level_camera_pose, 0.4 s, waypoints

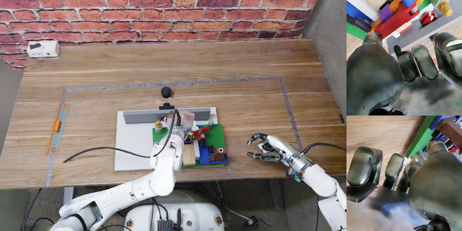R 295 1033 422, -95 29 10, -13 -9 -99, 31, tips 41 -140 240, 43 -180 240, 32 -140 150, 53 -143 142, 67 -149 120. L 68 966 470, 29 95 12, -13 -9 99, 34, tips -8 144 239, -7 188 237, 4 149 142, 22 154 132, 41 162 118. Camera 1123, 0 88 48, 100 0 0
R574758356405529510487491401031t500500500i500500500m500500500r500500500l500500500 L517741367529595512487491599034t500500500i500500500m500500500r500500500l500500500

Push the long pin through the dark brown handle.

R602763362429566527458492409033t500499500i500501500 L517741367529595512487491599037
